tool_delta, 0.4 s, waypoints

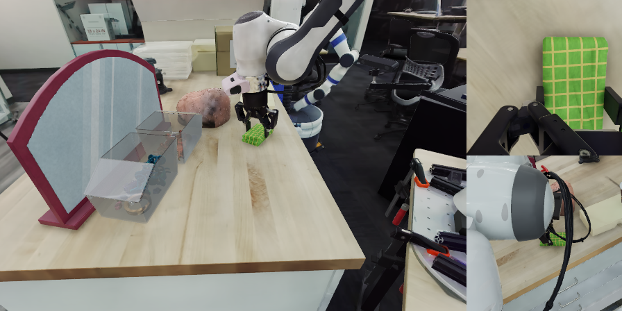R 77 371 683, 12 98 17, 84 -1 -55, 64. Camera 393, -1 56 83, 100 1 0

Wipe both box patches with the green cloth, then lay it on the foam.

R538501507500500500460
